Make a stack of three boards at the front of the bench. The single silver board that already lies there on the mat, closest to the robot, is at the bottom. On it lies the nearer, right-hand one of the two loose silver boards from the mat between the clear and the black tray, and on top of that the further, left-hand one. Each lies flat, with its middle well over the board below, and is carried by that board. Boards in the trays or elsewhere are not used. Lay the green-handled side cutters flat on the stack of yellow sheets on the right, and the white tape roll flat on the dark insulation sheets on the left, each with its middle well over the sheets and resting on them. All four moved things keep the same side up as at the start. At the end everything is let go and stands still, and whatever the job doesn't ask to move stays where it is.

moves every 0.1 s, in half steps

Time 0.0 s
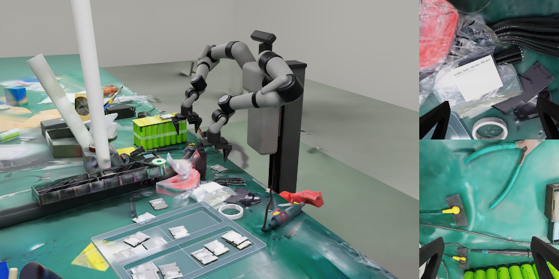C521 R473677738500600500406500466089e504590808 L506680656503600502595497532089e572591620

R498506499499490502460
R492508497498480506460 L497498497
R492518499499466508460 L496498499
R486524503500456513475
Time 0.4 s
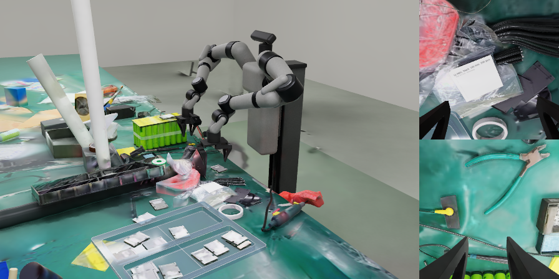C521 R473680736497600497415496448035e506590809 L506680656503600502595497532089e572591620

R483530505499448515490e511478498
R480530503498442516500e508478496
R473524499499438521500
R474520491497434520500
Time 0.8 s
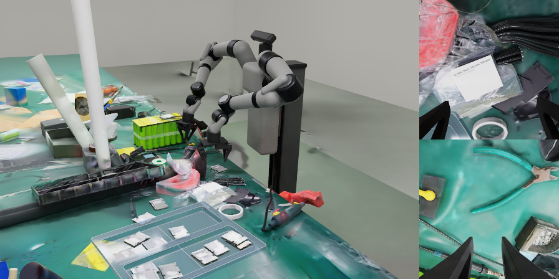C521 R471687737489599493446488417029e507587809 L506680656503600502595497532089e572591620

R485528499496436516500
R487530502497438514500
R487530500499436515500
R488530498500436513500
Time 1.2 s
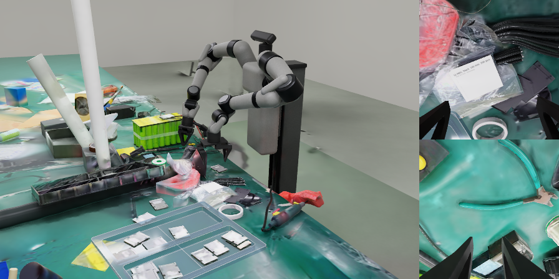C521 R468692737483597485491483402029e506588808 L506680656503600502595497532089e572591620

R491528497500436511500
R490526499501434509500
R489524496500434506500
R487522495502434507500
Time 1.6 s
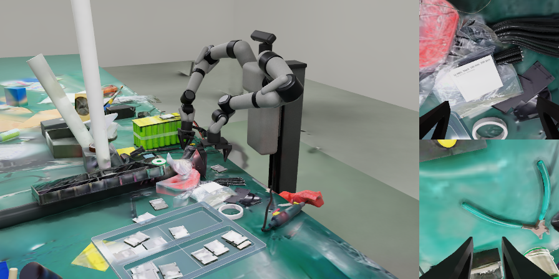C521 R468698738488597479539485409029e502591805 L506680656503600502595497532089e572591620

R483518494502434507500
R490518492505434504500
R487516493508436503500
R489516490508436501500
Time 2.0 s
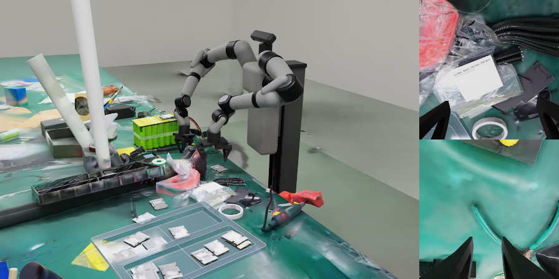C521 R467704739496598480576490436029e497595799 L506680656503600502595497532089e572591620

R487512489511442500500
R488510492511448500500
R496506492509462499500
R497504497506476500500
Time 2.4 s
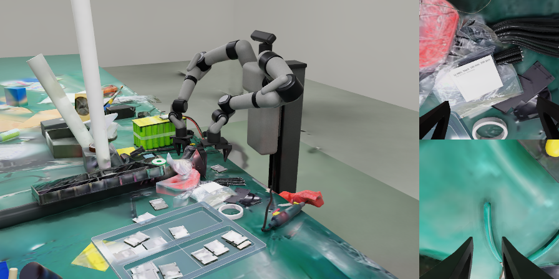C521 R466706737502599486593493463029e493597793 L506680656503600502595497532089e572591620

R494500498503488499500
R494498500
R496498501
R496496499
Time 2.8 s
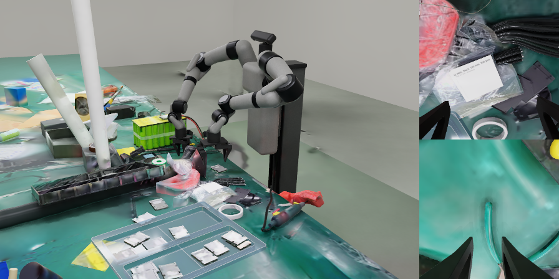C521 R466706737503599487594492466029e492597791 L506680656503600502595497532089e572591620

R496496499
R496498499
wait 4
R500504500
R501508498
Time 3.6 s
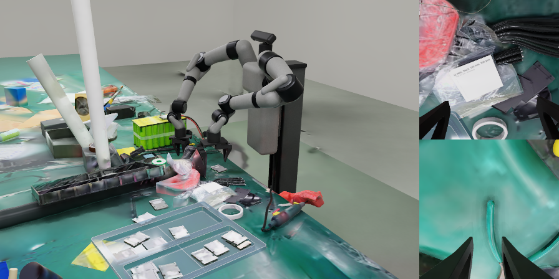C521 R465706737503599487594493466029e492597791 L506680656503600502595497532089e572591620

R503512497
R503514497
R503516497
R505516498e495496485
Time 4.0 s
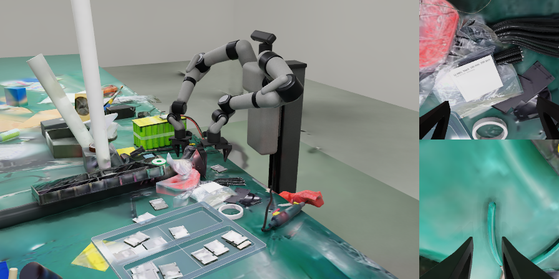C521 R466708737503599488594493466029e491598790 L506680656503600502595497532089e572591620

R503516497e495494483
R501512496
R490500488
R494504492
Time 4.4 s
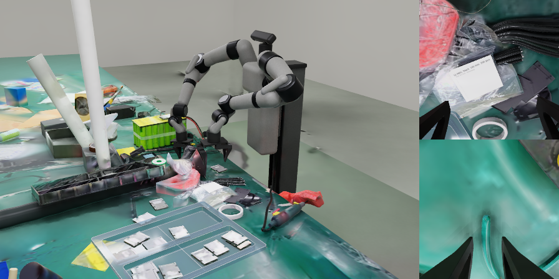C521 R467711738504599488594492467029e490598788 L506680656503600502595497532089e572591620

R496510494
R496510494
R496510492e496500488
R498512493e495498485
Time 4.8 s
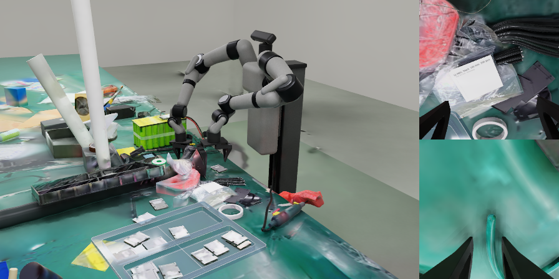C521 R466712737504599488594493467029e490599787 L506680656503600502595497532089e572591620

R503514497
R500500500500500500500
hold
hold
R503504499
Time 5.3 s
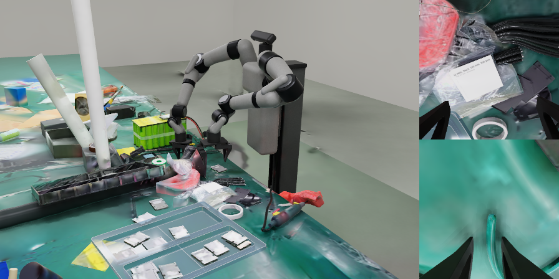C521 R466712737504599488594492467029e490598786 L506680656503600502595497532089e572591620

R504504499500500500471
R502502501500500500471
R500500500500500500486
R501500498500500500491
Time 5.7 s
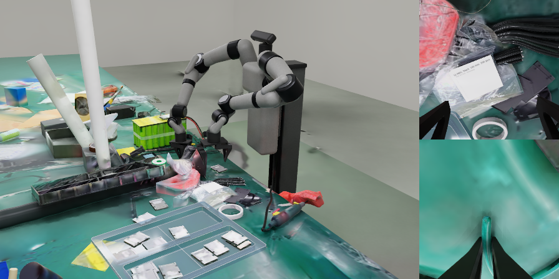C521 R466712737504599488594493467010e490598786 L506680656503600502595497532089e572591620

R499500497500500500491
R501500498500500500491
R499486502499502502491
R499472504499506502491
R495456520498524506491
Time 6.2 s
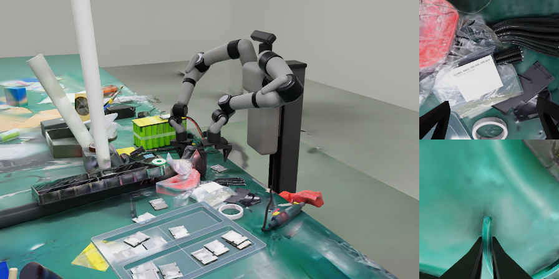C521 R467710738503599488593493463010e491596788 L506680656503600502595497532089e572591620

R482442538500538511491
R461438543499552515491
R442436532497560520491
R426442516494562521491
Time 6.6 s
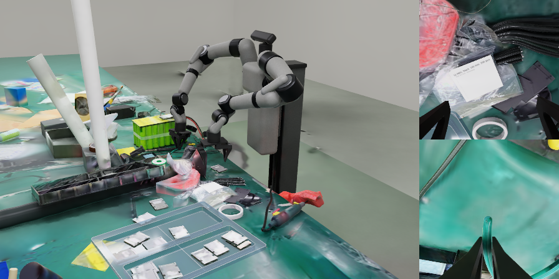C521 R459700745488599490573502431009e496589796 L506680656503600502595497532089e572591620

R419450507495562520491
R409458504496564518491
R406464502496564516491
R404470506498566512491
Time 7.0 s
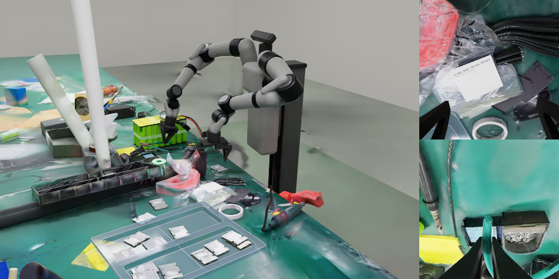C521 R441691747473596497533507406009e497587797 L506680656503600502595497532089e572591620

R410476502497564509491
R419484501495564507491
R424488505497564503491
R434496512499564502492
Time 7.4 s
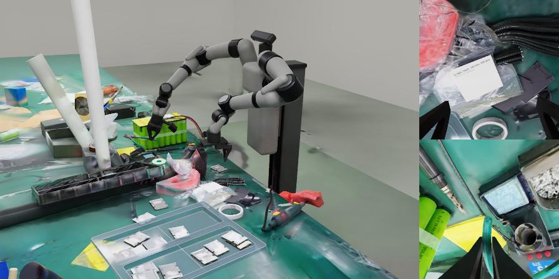C521 R425688749470595510486506401009e493590794 L506680656503600502595497532089e572591620

R442502513499564502492
R457512514499564497492
R460514516499564497492
R468514512496558499492
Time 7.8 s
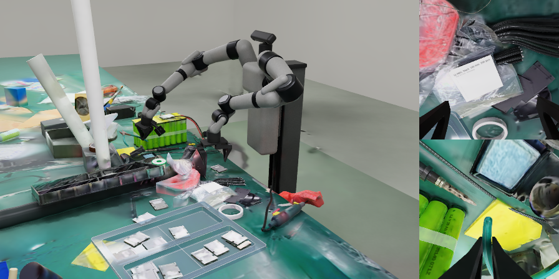C521 R415690753478595523444506418009e489596789 L506680656503600502595497532089e572591620

R474516508494550500492
R482514504496536501492
R486510503496524499492
R492504497496512499492
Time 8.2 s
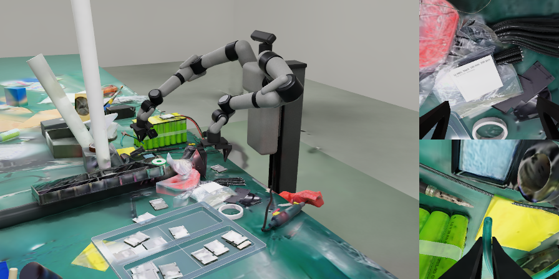C521 R412692754484595525427505432009e487600785 L506680656503600502595497532089e572591620

R492498497
R496496499
R496496499
R496496499
R498496499
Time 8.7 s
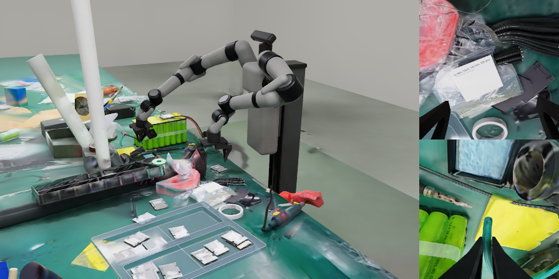C521 R411692754484596525426505433009e487601785 L506680656503600502595497532089e572591620

hold
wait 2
R492502499497508501492
R485506501494518504492
R476516502490534505492
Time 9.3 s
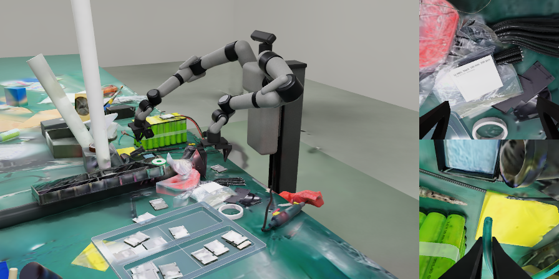C521 R409692754484596523419501441009e486602784 L506680656503600502595497532089e572591620

R473528499483544505492
R472540494474548501492
R474550491467546497492
R482552491470536494492
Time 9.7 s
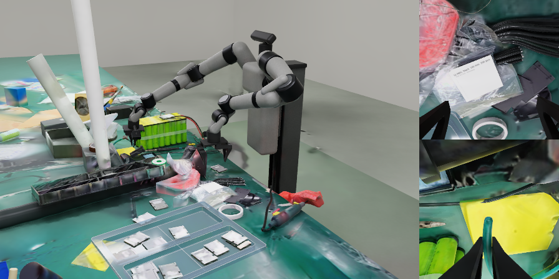C521 R402698754490599509404493473009e484610778 L506680656503600502595497532089e572591620

R491550490475526493492
R499542485483512494492
R500534487492504497492
R497524490
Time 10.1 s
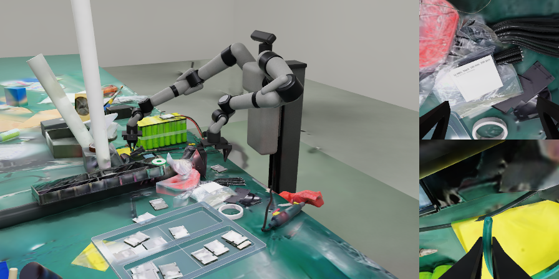C521 R401706753494600500402494483009e483616773 L506680656503600502595497532089e572591620

R496520494
R497512497
R498506499
R498500499
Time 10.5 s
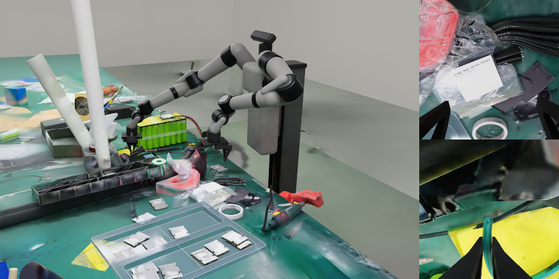C521 R401708752494600499402494483009e483617771 L506680656503600502595497532089e572592620

hold
hold
R497500501501498503515 L486502493495496496489
R499500502499500502515 L471504485489492494489
R500502500500498500512 L443508475481482493494
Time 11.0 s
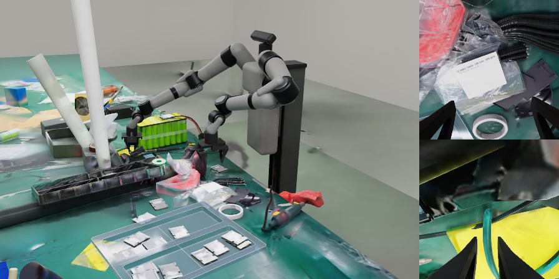C521 R400708752493600499402493483021e483617771 L503682653506600496592496538078e566594621

L425508471477474492500
L408510473485458501500
L398508476492446512500
R504486501 L408516471507442522500
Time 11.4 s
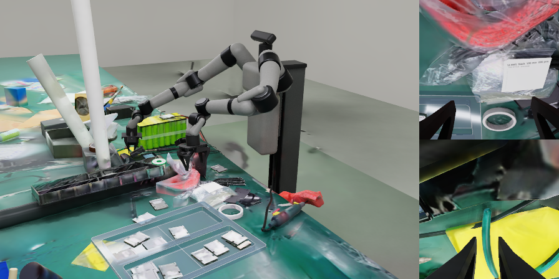C521 R401708752493600499402493482022e483616772 L483682645504599489575504566078e551605624

R504472501 L428528474520446526500
R513454500503500499500 L448538462532454530500e536604494
R513430498 L454544462539462533500e549606499
R520422497501500498500 L455550452545480535500
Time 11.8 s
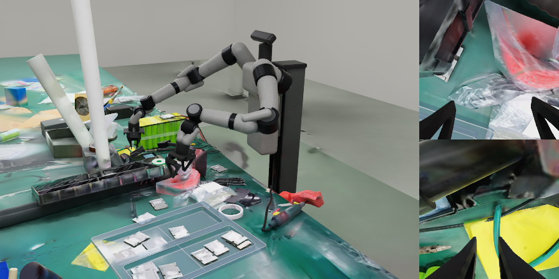C521 R405699750495600499402495482022e485611779 L467685637478597510551502586078e556624624

R527424501 L456558446546494538500
R531430507503500497500 L462568440544516537500
R531432507 L467572437540530536500
R521446506 L471564445527536531500
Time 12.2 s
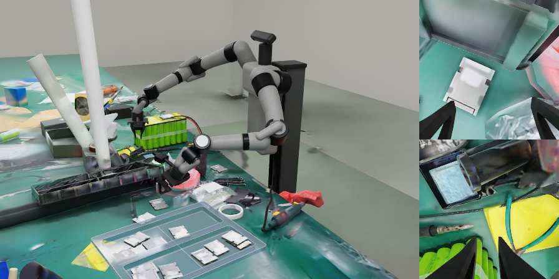C521 R411686750497600500402497482022e487602786 L458697623458581541563494577078e562636626

R515462505 L466552454515536529500
R511484506 L469534478507530522500
R508498503 L469510487503520516500
R506502500 L476494496500512511500
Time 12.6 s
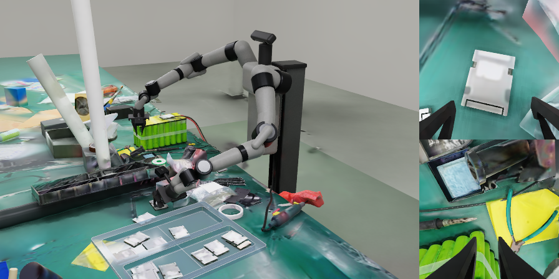C521 R412683751496600501402496482022e488599789 L454705617456573553576499564078e553639631

R504502499 L485490501501504504500
R504502499 L495494502
R504500499 L497496501
L497496501
L497496501
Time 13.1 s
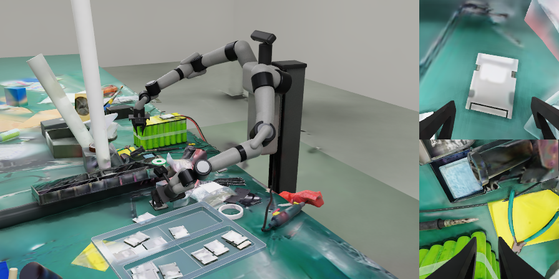C521 R412683751497600501402497482022e488599789 L453705617456573553577499564078e551639631

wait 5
L491506507
L483512517
L483520519
L489528513
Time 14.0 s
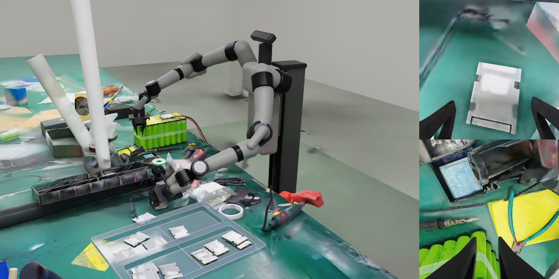C521 R412683751497600501402497482022e488598789 L451707620457572554578499563078e549640633

L496526505
L496514501
L495502496
L497500497
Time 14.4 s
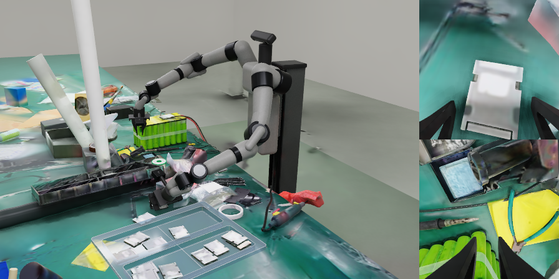C521 R412683751497600501402497482022e488598789 L450710621457572554578499563078e546640635

hold
hold
L499500497499498502463
L499500497499498502463
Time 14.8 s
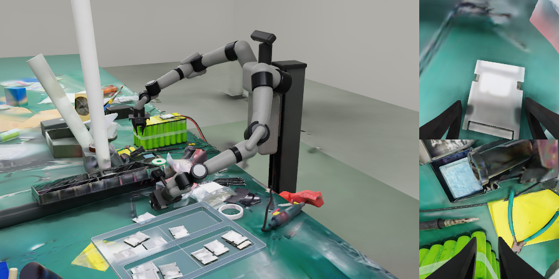C521 R412683751497600501402497482022e488598789 L450710620457572554578499563060e547640634

L501502498500498500477
L500502500500500500486
L500502500500500500486
L500500500500500500486
L505486498
L510472495499502497490
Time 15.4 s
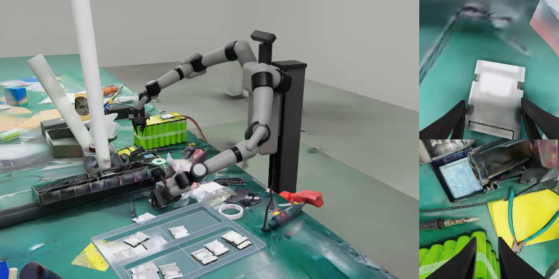C521 R412683751497600501402497482022e488598789 L450707620456572554577500563056e548640633

L538458501497514484490
L564456510495526473490
L586452522490532469490
L596450524485532469490
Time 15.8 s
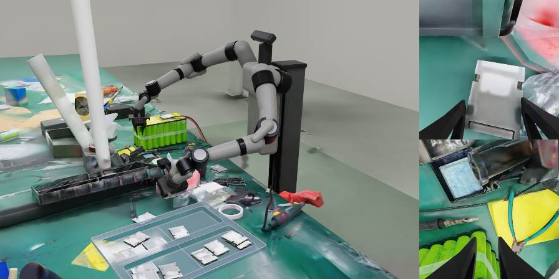C521 R412683751497600501402497482022e488598789 L462698625478580556587490548056e557633626

L607458532486526474490
L611468533486520480490
L612476538485512488490e581412463
L614488543488506492490e578400471
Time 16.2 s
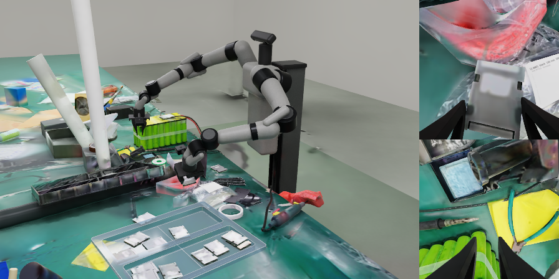C521 R412683751497600501402497482022e488598789 L482690635494586550592486537056e571617618

L611490546491500497490
L604494548491494501490
L603510562497490503490
L598522569502486505490
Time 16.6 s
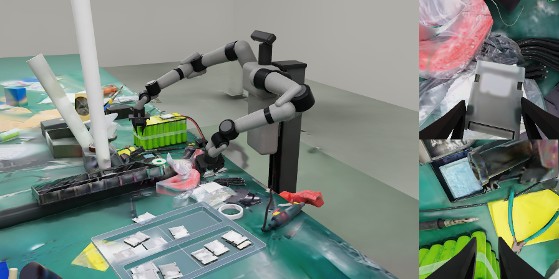C521 R412683751497600501402497482022e488598789 L501689648487587547591491541056e583598617

L586526573507482511490
L578528579510480512490
L574532584512476513490
L571534587516476514490
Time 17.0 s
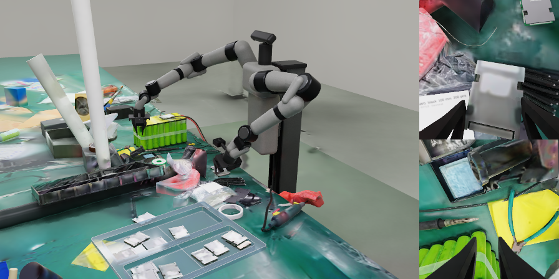C521 R412683751497600501402497482022e488598789 L515694665470581550584497555056e587591619

L569530593516478514490
L567528592514476514490
L556518586511480510490
L551512578508484507490
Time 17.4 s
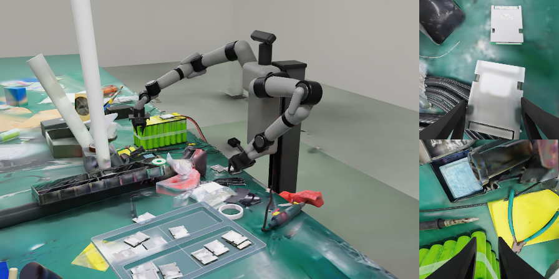C521 R412683751497600501402497482022e488598789 L528699681455574550574499567056e589596619

L530504558504490506490
L517500542503494503490
L507500517
L506502508
